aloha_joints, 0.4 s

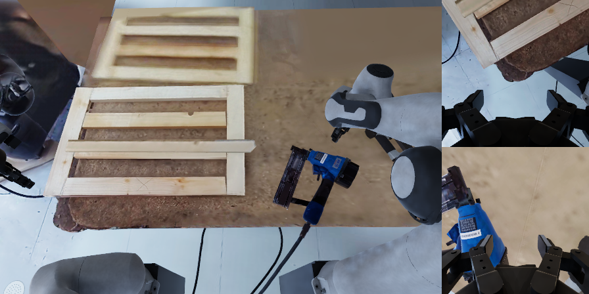R joints 8 6 -14 -135 0 139 -93, 498 -411 143, -3 -2 -100, 66 -75 0, 61. L joints 7 -37 33 -144 20 110 12, 273 619 317, 0 0 -100, -50 -86 0, 85. Camera -43 25 1069, 47 1 -88, -1 -100 -2
[0.114, -0.642, 0.577, -2.508, 0.355, 1.928, 0.206, 1.00, 0.133, 0.099, -0.246, -2.359, 0.005, 2.433, -1.631, 0.72]

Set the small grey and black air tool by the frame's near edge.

[0.114, -0.642, 0.577, -2.508, 0.355, 1.928, 0.206, 1.00, -0.042, 0.222, -0.336, -2.230, 0.110, 2.438, -1.805, 0.72]
